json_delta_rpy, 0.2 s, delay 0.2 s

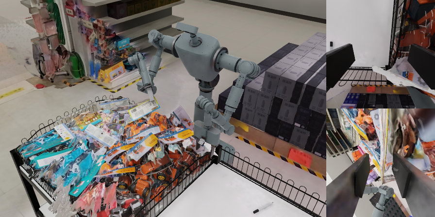R 438 -28 469, 36 68 -64, -56 -39 -73, 36. L 461 411 322, -1 1 -100, 2 -100 -1, 87. Camera 1531 1061 1458, -61 -56 -56, -67 74 0

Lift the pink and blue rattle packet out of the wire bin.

{"right": {"position": {"x": -10.7, "y": -31.0, "z": 21.3}}}
